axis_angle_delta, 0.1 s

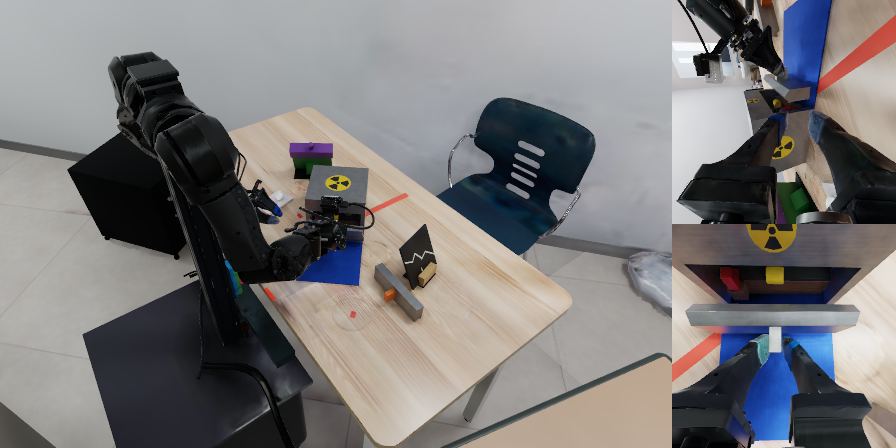R 306 -54 43, 45 53 -72, 77 -64 0, 12. L 210 60 78, 61 -68 -41, -32 26 -91, 22. Camera -124 -718 825, 41 61 -68, 83 -56 0

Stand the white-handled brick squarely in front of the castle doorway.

right position: 0.1 0.1 0.0; rotation: 0.97 -0.23 0.08 0.2; gripper: 0.0
left position: 0.0 0.0 0.0; gripper: 2.2
